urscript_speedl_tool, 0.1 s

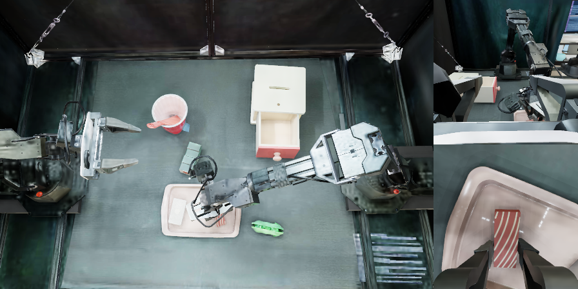R -13 1015 148, 1 100 1, -93 1 -36, 26. L -194 753 255, 100 -6 -1, -1 0 -100, 64. Camera 1031, -1 95 32, 100 1 0

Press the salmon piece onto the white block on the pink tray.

speedl(in_tool([-0.007, -0.044, 0.016, 0.09, 0.03, 0.03]), a=5) # right
rq_move(255) # right
speedl(in_tool([0.000, 0.000, 0.000, 0.00, 0.00, 0.00]), a=5) # left
rq_move(0) # left
